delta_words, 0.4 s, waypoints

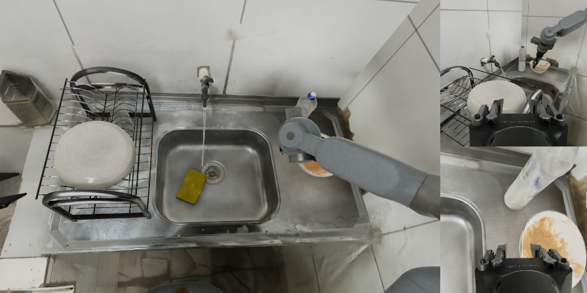R 350 777 418, 35 87 36, 93 -37 -3, 43. L -330 543 178, 79 37 50, 54 -1 -84, 46. Camera 864, 11 88 47, 99 -12 0

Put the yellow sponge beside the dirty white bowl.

R left 85 up 20 near 9 tipaway 7 ccw 23 tipright 2 open 20 L right 0 open 1
